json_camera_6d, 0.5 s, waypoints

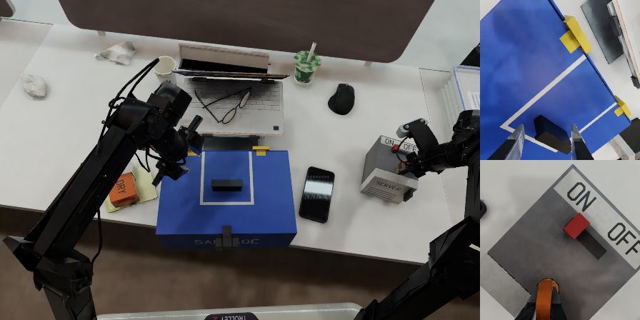R 431 14 830, -19 17 97, 91 -33 24, 9. L -110 4 730, 23 30 93, 54 -83 13, 41. Camera 850, 4 -49 -87
{"right": {"position": [0.431, 0.014, 0.830], "rotation": [-0.362, -0.928, 0.087, 0.912, -0.333, 0.239], "gripper": 0.009}, "left": {"position": [-0.110, 0.004, 0.730], "rotation": [-0.808, -0.474, 0.349, 0.543, -0.829, 0.132], "gripper": 0.041}}

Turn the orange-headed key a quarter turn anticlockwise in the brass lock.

{"right": {"position": [0.431, 0.014, 0.831], "rotation": [-0.469, -0.882, 0.049, 0.851, -0.437, 0.291], "gripper": 0.000}, "left": {"position": [-0.065, 0.030, 0.729], "rotation": [-0.949, -0.100, 0.298, 0.211, -0.905, 0.369], "gripper": 0.041}}
